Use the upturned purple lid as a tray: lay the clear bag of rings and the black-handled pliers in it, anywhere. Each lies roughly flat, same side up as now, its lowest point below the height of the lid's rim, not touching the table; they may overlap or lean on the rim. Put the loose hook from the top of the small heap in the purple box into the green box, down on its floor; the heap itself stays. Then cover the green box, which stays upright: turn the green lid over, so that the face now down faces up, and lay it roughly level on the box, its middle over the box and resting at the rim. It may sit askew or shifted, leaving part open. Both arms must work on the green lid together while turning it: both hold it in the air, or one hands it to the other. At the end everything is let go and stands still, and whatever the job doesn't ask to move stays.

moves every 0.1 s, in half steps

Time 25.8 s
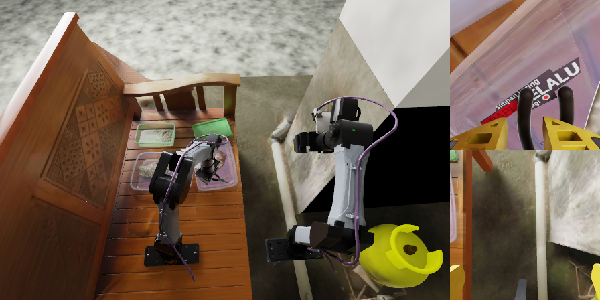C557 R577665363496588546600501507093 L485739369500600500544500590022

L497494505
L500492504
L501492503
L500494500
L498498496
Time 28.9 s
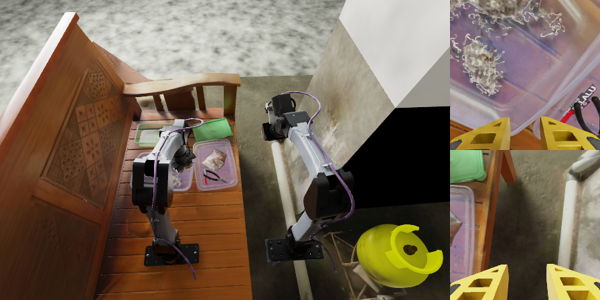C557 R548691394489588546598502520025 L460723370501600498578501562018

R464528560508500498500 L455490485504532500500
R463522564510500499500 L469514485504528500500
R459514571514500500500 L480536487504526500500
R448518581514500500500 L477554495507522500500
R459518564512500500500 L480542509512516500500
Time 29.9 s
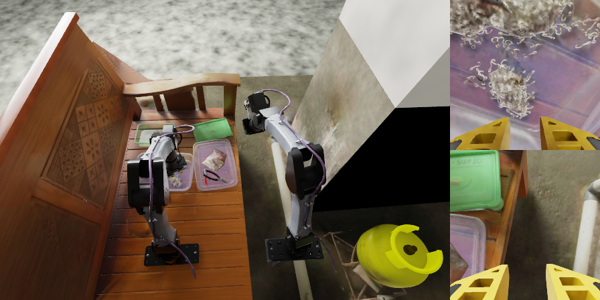C557 R530707414485587547596502527024 L451729368501600498588500547018

R456524564510500499500 L500512504504504500500
R448530576512500500500 L498510503
R458526558510500499500 L499508502
R460532555507500500500 L500504504
R457532560507500500500
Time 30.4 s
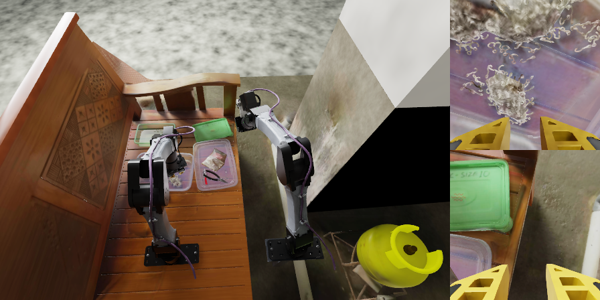C557 R522714423484586548595501530024 L451730368501600500589499546018

R448536573510500499500
R458534554506500499500
R462544547
R465544547
R466546549
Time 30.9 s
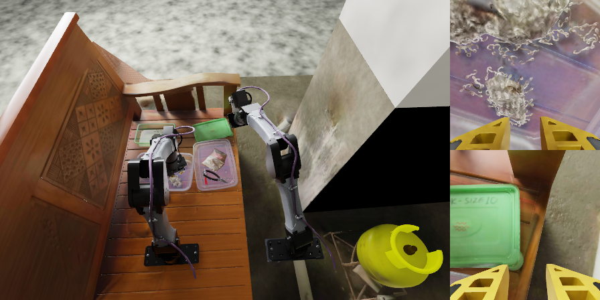C557 R514720434482584551595502531024 L451730368501600500589499546018

R469550537502502497500
R477548525
R483542520
R484532521
R487530516
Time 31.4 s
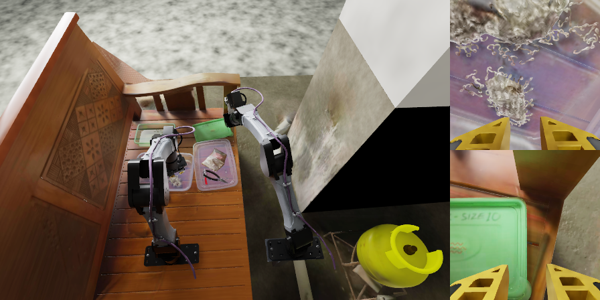C557 R510727440481583552595501532024 L451730368501600500589499546018

R491530511498504496500
R491534506496504495500
R491536506496504495500
R492536505494504494500
R494534501494504494500
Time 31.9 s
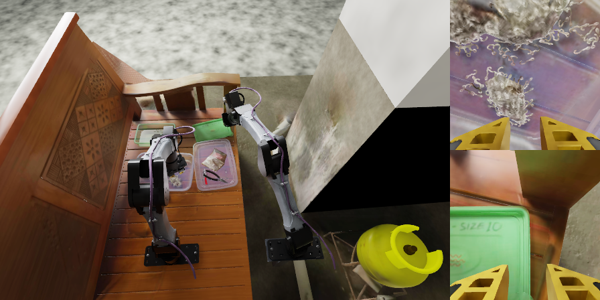C557 R508729442481583553595502532024 L451730368501600500589499546018

R497530498494504494500
R500528493494504494500
R499524494496504495500
R500522496496504495500
R500522496496504495500
R500522496496504495500
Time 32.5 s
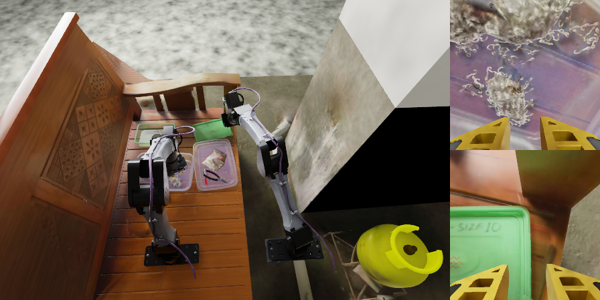C557 R507730443482583552595501531024 L451730368501600500589499546018

R499520494496502495500
R499514497
R501506498
hold
R502496501
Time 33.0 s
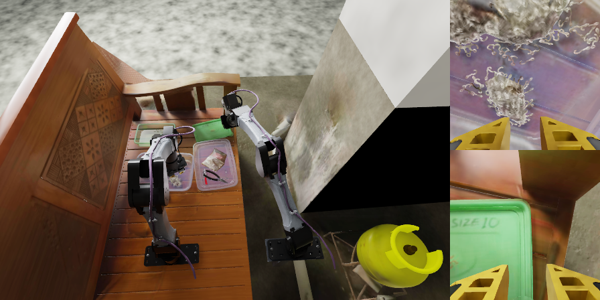C557 R507733442484585551595500531024 L451730368501600500589499546018

R502496501
R502496501
R501496503
R501496503
R501496503
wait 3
R504510498 L494508498500494500500
R506516494500498500500 L488518500500488500500
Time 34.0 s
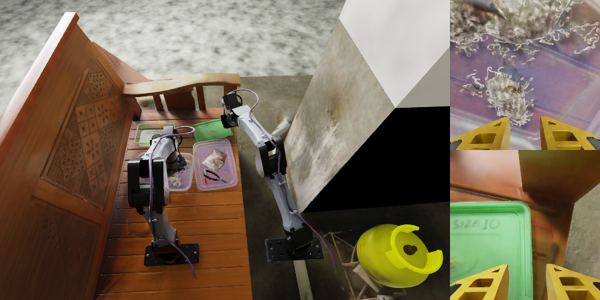C557 R507733442484585551595500531024 L451731368501600500589499546018

R506532494 L490528501500488500500
R501534498 L494532506502492501500
R493512510508498505500 L499528513506494502500
R491500518512498508500 L498516518509496501500
R493504515510498507500 L499506521509496501500
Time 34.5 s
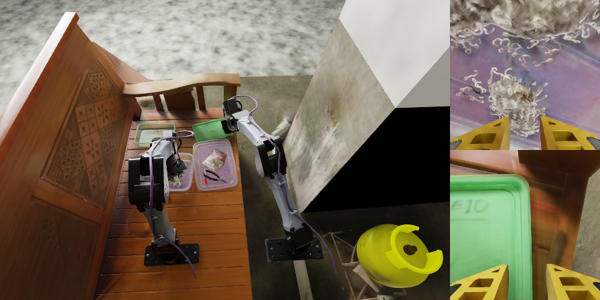C557 R508741440485586549595499531024 L450736366501600496587501549018

R493506510507496504500 L499502521509498501500
R494506506505496503500 L498502518509498501500
R496506502 L498500518509498501500
R496506502 L499504516509498501500
R497506501 L499506513507498500500
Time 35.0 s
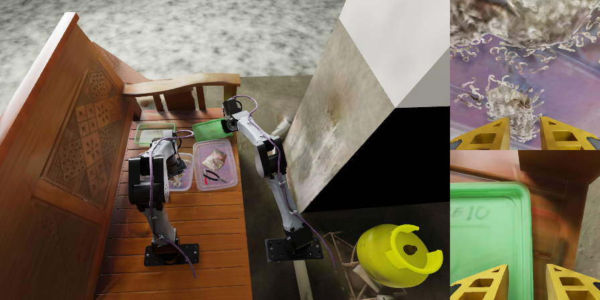C557 R508741441484585550595499531024 L450736367501600498587500550018

R497506501 L500510504
R497506501 L501514498
R498506496 L500514496
R500506493497498501495 L499510497502498501495
R502506489496498500495 L500508496500498500495
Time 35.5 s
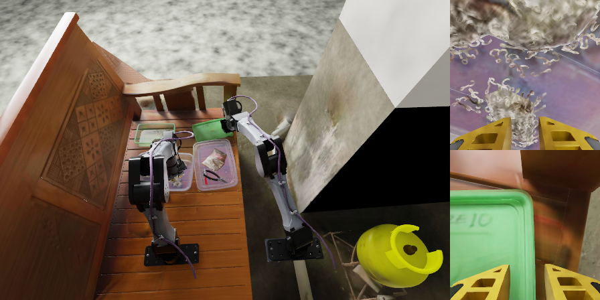C557 R507741442482583553595500531021 L450737367500600499587500550015

R504506491496498500495 L500508496500498500495
R505506492495500497495 L500508496500498500495
R505506492495500497495 L500508496500500500495
R508506491496500495495 L500508496500500500495
R507504493496500495495 L502508494500500500495
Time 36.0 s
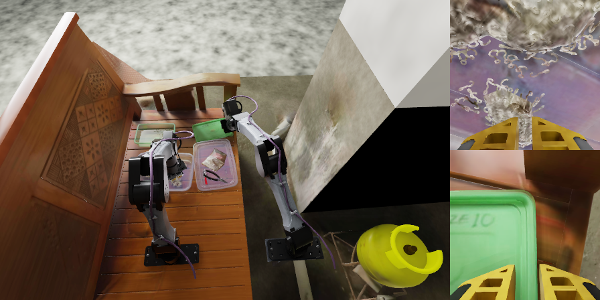C557 R506741442481583553595501532013 L450737367501600499587500550005

R504504493497500498495 L502508494500500500495
R504504493497500498495 L502508494
R503504492497500498495 L502510494
R500504493497500498495 L502508494500500500508
R500504493496500500495 L502508494
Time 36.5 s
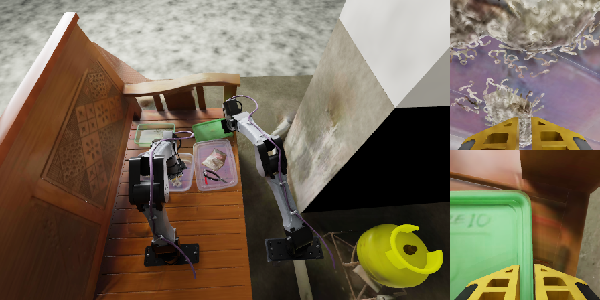C557 R507741442482583553595500532007 L450737367501600499587500550005

R502504494497500498495 L502508494
R502504494497500498508 L502508494
R502504494 L502508494
R504504493 L502508494
R503504495 L502508494
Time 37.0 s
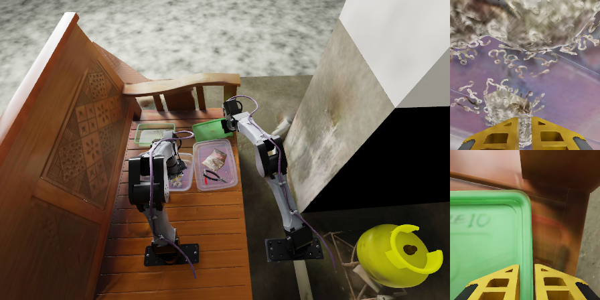C557 R507740442482583553595500532007 L450737367501600500587500550005

R503504495 L502508494
R503504495 L500508493
R502504497 L502508494
R502504497 L502508494
R502504497 L502508494
R501504498 L502508494
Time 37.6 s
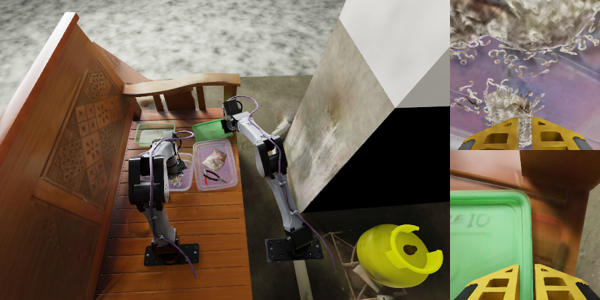C557 R507740442482584552595500532007 L450737367501600500587500550005

R501504498 L502508494
R501504498 L502508494
R501504498 L502508494
R503504499 L502508494
L502508494
L500508493
L502508494
L502508494
L502508494
L501504498
L500498504
R514502500500504500500 L500494504
R528502501500508500500 L500490507
R539502499500514500500 L500460507
R548502503500518500500 L500430507504502500500
R554502501502526501500 L487412527511508502500
R557502501503530502500 L474402545518512505500
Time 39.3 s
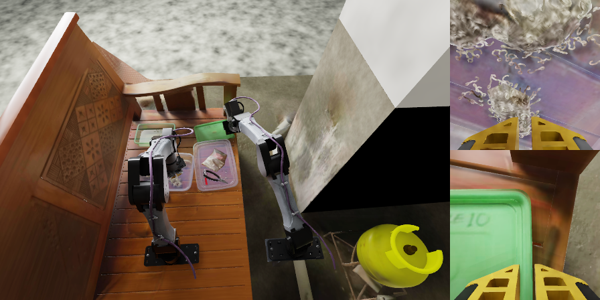C557 R510740439485585550596500528007 L449732370501600500587499550005

R554502501503532502500 L470408547520514506500
R552502505506534502500 L461428553519518507500
R551502506506536502500 L457448560516520508500
R552502505506538502500 L448460573518520509500
R552502505507542500500 L443476577515520510500
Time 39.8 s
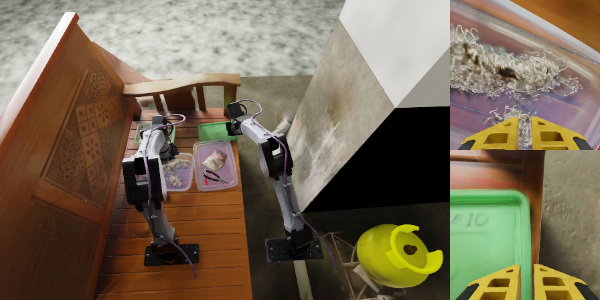C557 R515740436493586551599500514006 L442723381499599512590496544005

R553502506507546500500 L443488577515522510500
R553502506507548500500 L444486583517522511500
R543504507507540500500 L444480590520522510500
R535502508507530500500 L442476598521522511500
R528504508507520500500 L442476598524522511500
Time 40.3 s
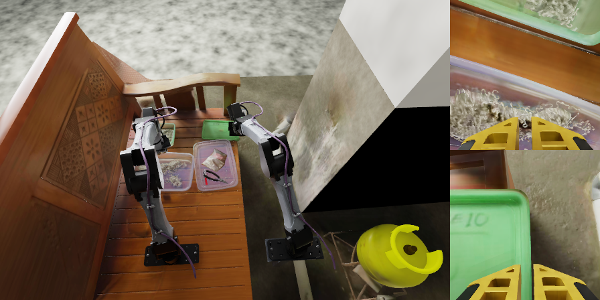C557 R520740435502585552600500497005 L432724394497598517593497536005

R523504508506514499500 L444478597524522511500
R522504510504512500514 L444480597524522511500
R520502510506512502500 L446478598525522509500
R516502513506510502496 L448478600525522509500
R510500514507508504495 L448476600525522509500
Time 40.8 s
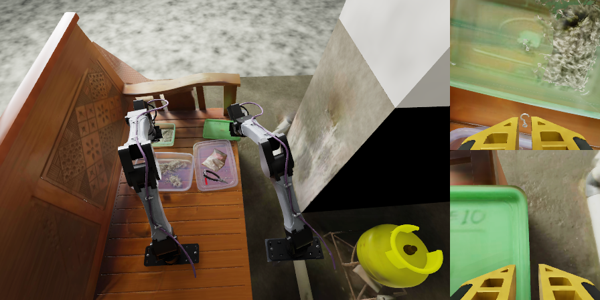C557 R521741434505586551600498494011 L421724409494596527596499528005

R509498515508506503495 L457476589523520508500
R509498515507506504500 L460494581520520506500
R506498516507504504500 L465508573518520505500
R505498515507504504500 L472512563517518504500
R503496514507502504500 L483520544513514501500
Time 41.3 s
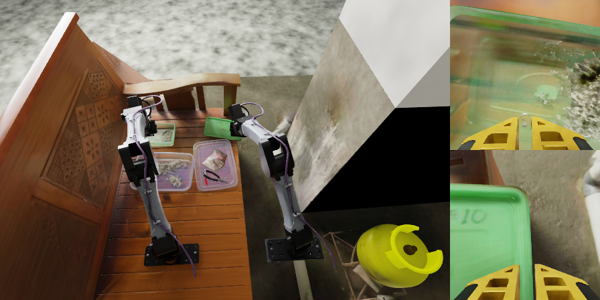C557 R523741434506585552600498492007 L413729420494594532598499521005

R501496513507502504500 L492516535515510503500
R497492515507502504500 L496512536517510504500
R486478522511500505500 L498516529515508503500
R475476520511498505500 L498518525511508502500
R475478520511496505500 L499510523511506502500
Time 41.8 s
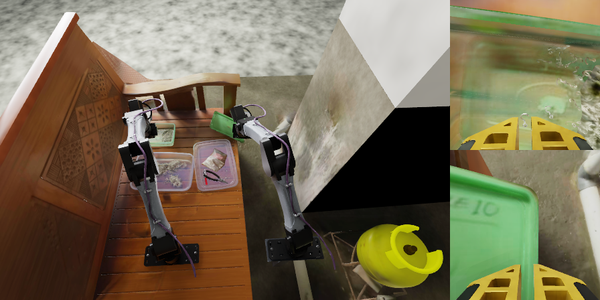C557 R526744433508587549599497490005 L413733422494594535598499519005

R480476520511498505500 L499508523511506502500
R481478521511498505500 L499512521509506501500
R484482518509498504500 L500516519509506501500
R486488510505498503500 L500518519509506501500
R491498503 L501520517507506500500
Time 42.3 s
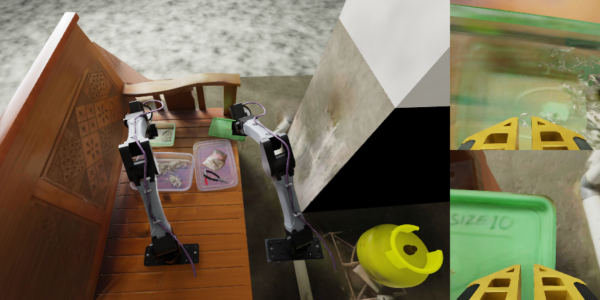C557 R524740436506584554599499490005 L412736422493593536598500519005

R494502498 L500512519507506500500
R497506498 L500506519509506501500
R499504497 L501502517509506501515
L501500517509506501515
L501496517509506501509
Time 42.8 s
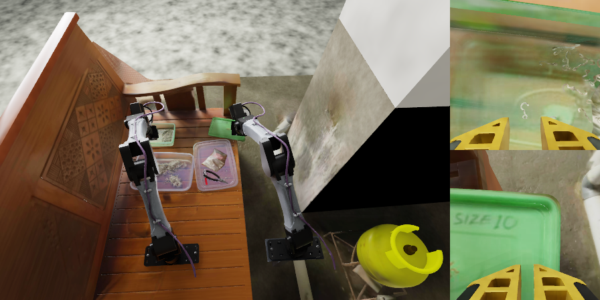C557 R524741436506584554600499490005 L413738422494593536598499519019

L500494519509506501500
L499496516507506500500
L501498510504504500500
L500498507
hold
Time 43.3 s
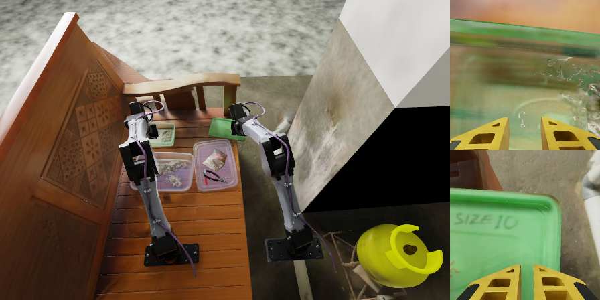C557 R524741436506584554600499490005 L413737424494592539599499516019

hold
hold
hold
hold
L499496502
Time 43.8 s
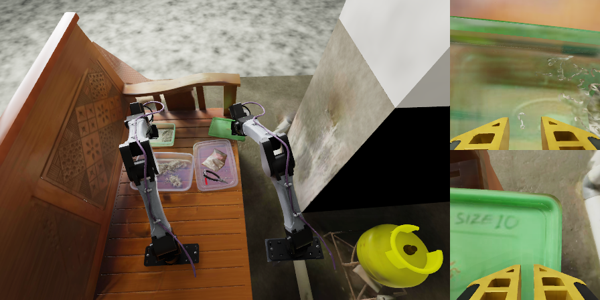C557 R524741436506584553600499491005 L413738424495592539599499516019

L499496502
L499496502
L499496502
L499496502
L499496502
L499496502
R501492498 L499466502
R501482498 L499436502
R501474498 L501416498
R511466498501498510513 L532428495498504499500
R519458496500496519513 L562448492495508497500
